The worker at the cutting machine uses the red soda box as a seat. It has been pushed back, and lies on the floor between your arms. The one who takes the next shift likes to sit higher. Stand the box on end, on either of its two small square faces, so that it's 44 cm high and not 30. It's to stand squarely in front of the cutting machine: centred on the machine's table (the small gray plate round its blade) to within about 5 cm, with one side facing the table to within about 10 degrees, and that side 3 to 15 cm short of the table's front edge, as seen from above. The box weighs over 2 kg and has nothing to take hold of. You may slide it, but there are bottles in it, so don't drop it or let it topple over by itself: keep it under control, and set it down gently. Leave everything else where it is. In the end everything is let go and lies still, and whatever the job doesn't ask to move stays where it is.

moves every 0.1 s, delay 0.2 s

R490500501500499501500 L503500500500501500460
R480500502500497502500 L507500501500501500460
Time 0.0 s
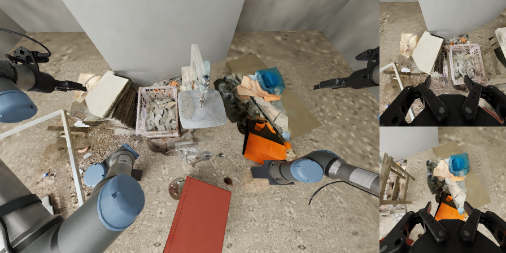C567 R669611351498589546600500503088 L369608345501587550600499501088

R463500501500495503500 L517500502500503499460
R453500501499493504500 L524501503500505499460
R436500496499491505500 L536502502500509499460
R426500493499490506500 L544502502499511499460
R419500486499489506500 L552503500499512499466
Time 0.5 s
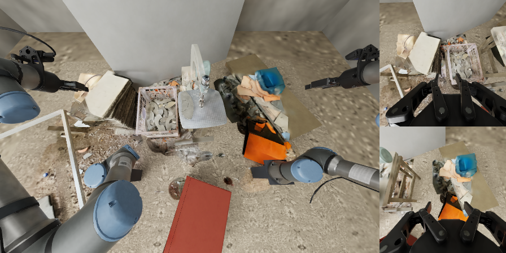C567 R652611352490589545599505511088 L377609346504587550600498494035

R422500482498489505500 L554504499499513500483
R424501475497489505500 L556506496500514501492
R425501471497490505500 L557507494500515501500
R427502465498490505500 L559510490500516501500
R429503461498490504500 L560510488500516501500
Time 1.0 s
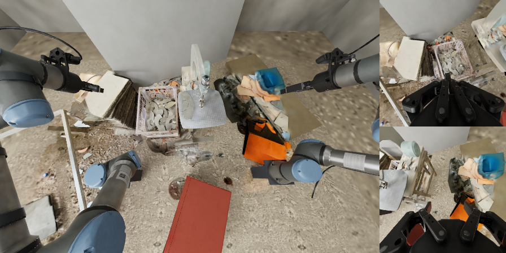C567 R616611343474588539595515528088 L401611345515587547596498473001

R433503455498489504500 L560513485500517502500
R435503452497490504500 L560513483500517502500
R439505448497490504500 L560516479501518502500
R441506445497490504500 L559517477501518502500
R446508441498490503500 L558520473502518502500
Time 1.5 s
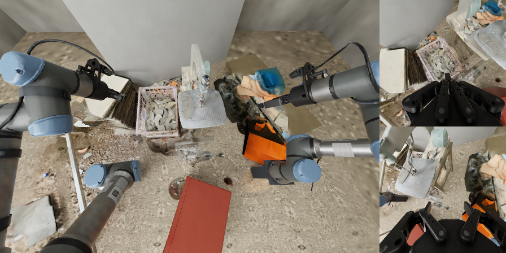C567 R584613323463588530588523542088 L429616338524587542586501448001

R448509438498491503500 L558521471502518503500
R454511435498491503500 L557523466502517502500
R456512433498491503500 L556524464502518502500
R462514431498491502500 L554526460503518502500
R464516430499492502500 L552528458504518502500
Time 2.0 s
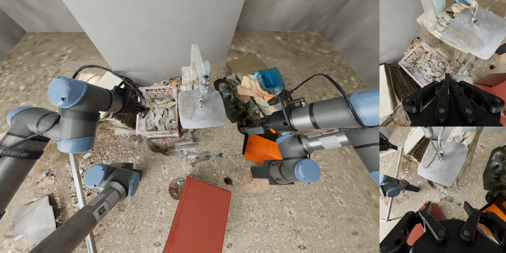C567 R561617294454586521579529554088 L455625323533587537568506427001

R470518428499492502500 L549530453504517501500
R473520426499492503500 L546531450504517501500
R479522425499492502500 L542531446504517501500
R483524425499492502500 L539532444505517501500
R488527425500492502500 L533534440505516500500
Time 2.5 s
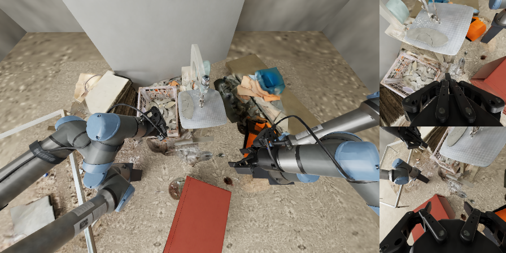C567 R547625261449585513570533564088 L477639302541585532544513411001

R492528426500493502500 L529535438505516499500
R497531426501493502500 L522535436504516499500
R501532427501493503500 L518535435504516499500
R506536428501493503500 L511536433504515499500
R510537430501493503500 L506536432504515498500
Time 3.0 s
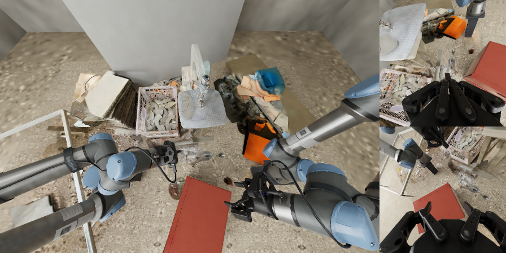C567 R543637230445583507562534571088 L489652276549583528523519404001

R515541433502493503500 L497536432504515498500
R519542434502493503500 L492535432504515497500
R524546438502493504500 L483535433504515497500
R527546441502493504500 L478534435504515497500
R531550447503492505500 L468533438504515497500
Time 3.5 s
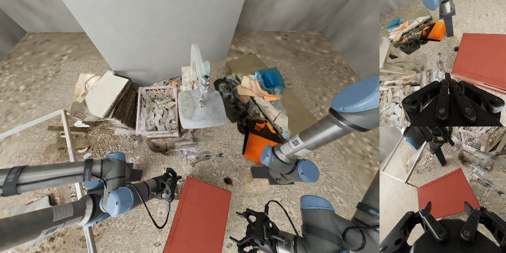C567 R550657195440580502550536579088 L488670242559579520498526403001

R534551449503492505500 L463532440504515496500
R534550459503492505500 L458527450503514496500
R532545467503493505500 L458523458502513497500
R527538478503494505500 L462517469502510497500
R524533482502495504500 L465514474501509497500
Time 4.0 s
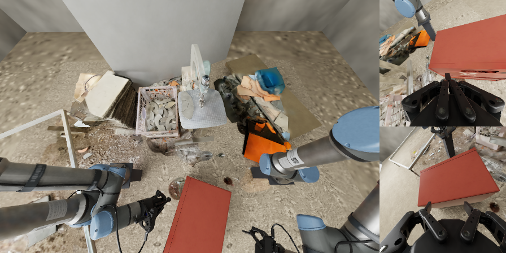C567 R565679174434575498537535586088 L472683217567574509478532408001

R518524489501496503500 L473510483501507498500
R514518492501497503500 L479507488501505499500
R507509496 L489504494
R503504498 L495502498
hold
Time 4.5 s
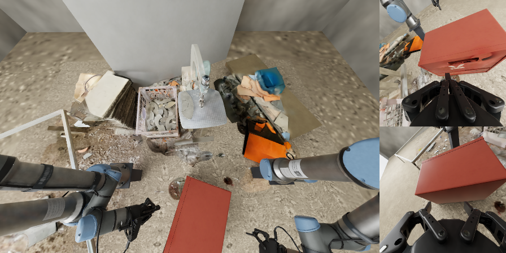C567 R573690169431572496530535589088 L460688210569572504470534411001

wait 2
R499511500 L501506495
R498522500 L502512490
R497542500 L504525483503500499500
R496553500 L505532479506500498500
R495561501 L506541478511500496500
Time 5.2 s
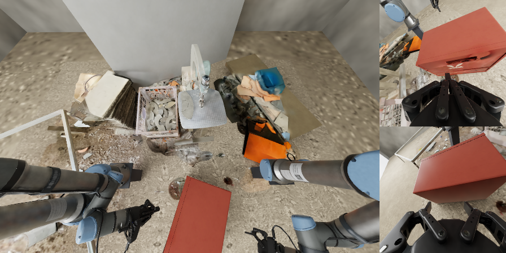C567 R573695168430571495530535589088 L460691207570572504470535411001

R495560501 L507542480514500495500
R494559501 L508546484517500495500
R494559501 L509547486518500495500
R493557501 L510552491515500495500
R492556502 L511556494511500496500
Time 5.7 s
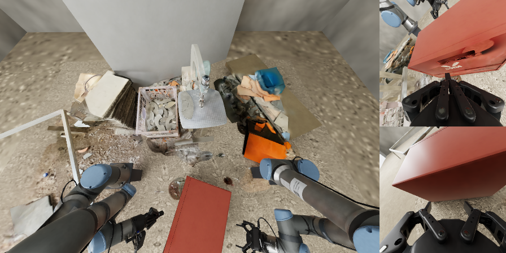C567 R570724168430571495530535589088 L464711198575563520473556422001

R489549503 L514558501505500498500
R487544504 L516558505
R482531505 L517551510
R479522507 L517544512
R475509508 L518529510
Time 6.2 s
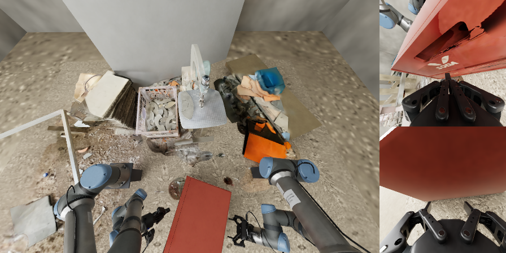C567 R566744169430571496530535589088 L470734198577558525476564427001

R474504509 L517520508
R477499508 L513509503
R482498507 L509504501
R488498504 L507500498
R491498502 L507499498
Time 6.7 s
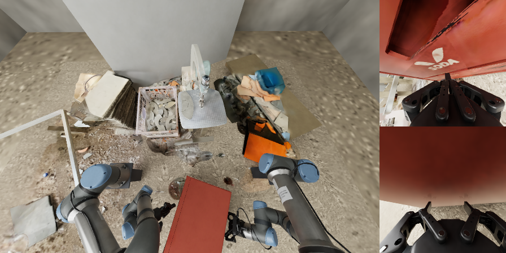C567 R555748173430571496530535589088 L477745201577558525476564427001

R493498501 L507498497
R494498501 L506497498
R494496501 L505496498
R495495501 L503496499
R495492501 L503493499
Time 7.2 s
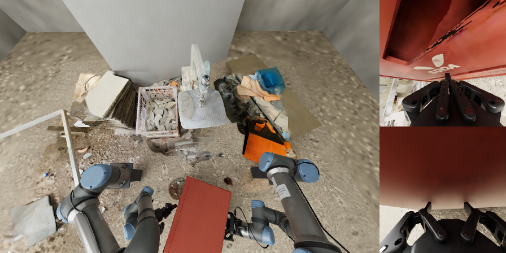C567 R552748174431572496530534589088 L479745200577559526475564427001

R496491501 L503491498
R497492501 L503492498
R497495502 L503495499
R497497501 L503497499
R497497501 L503497499
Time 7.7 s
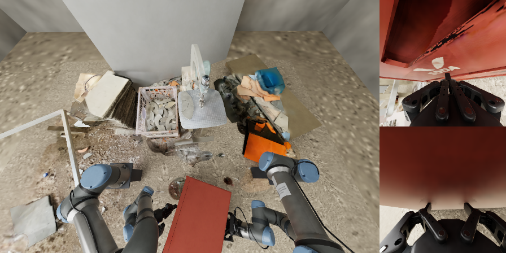C567 R551746174431572496530534589088 L480743200576559526475564428001

R497497501 L503497498
R497497501 L502497498
R497497501 L502497498
R497497500 L503497499
R497497500 L503497499
R497497501 L503497499
R497497501 L502497498
R497497501 L502497498
R497497501 L502497498
R497497500 L503497499
R497497501 L503497499
R497490501500500500500 L503490499
R498483502 L503483498
R499476504502499500500 L503476498500498499500
R500474506503498500500 L503474498
R502472511506496499500 L504471499499496499500
R503472515508495499500 L505471500499495499500
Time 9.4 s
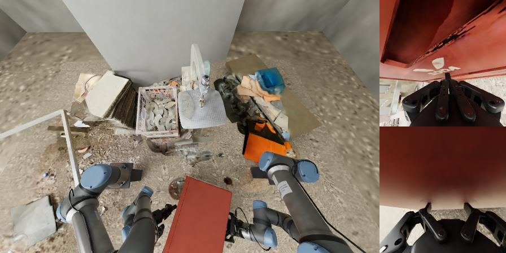C567 R552740175432573496529533590088 L480738200576559527475565428001

R505471522512494498500 L506470502499492499500
R506470526513493498500 L506470503499492498500
R507468531516492497500 L508468506499491498500
R506468534518491498500 L508467508500491499500
R506468538519491498500 L508467511500490499500
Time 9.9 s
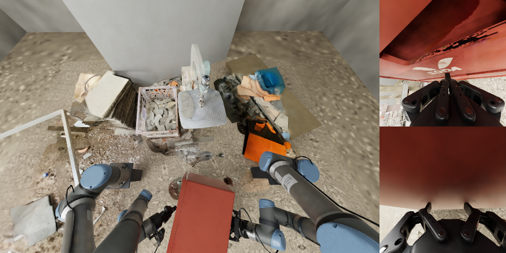C567 R556727185435576503520513597088 L481725202573559535484564425001

R506469540520491499500 L509468512499490498500
R505471540520491499500 L510472514499490498500
R505474541520490500500 L510474514499490499500
R504477540520490501500 L510477516500490499500
R505480540520491501500 L511479517500491498500
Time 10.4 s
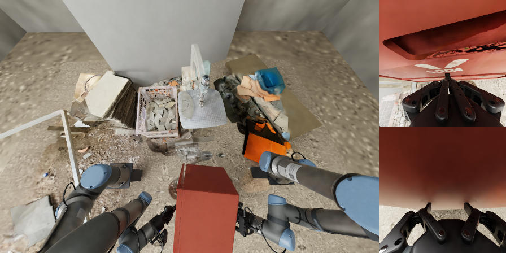C567 R560715204437576518505480598088 L484713207566559546495564424001

R503483538520493502500 L510483519500492498500
R502486538520493502500 L509485521500493498500
R500490536520495503500 L507489524500495498500
R499492534520496503500 L505492527500496498500
R498496532520498503500 L504496529
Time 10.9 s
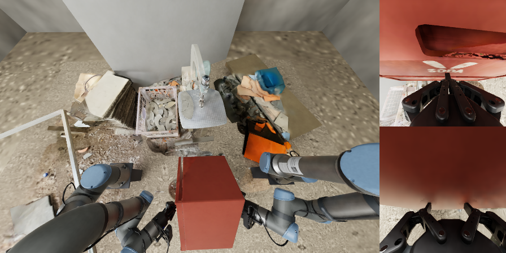C567 R563709223434567534494449586088 L487707216561559553504565424001

R497497532520498503500 L503499530
R497502532520499503500 L503503532
R497505531520499503500 L502506532
R497509530520499503500 L502510532
R497511530520499502500 L502512532
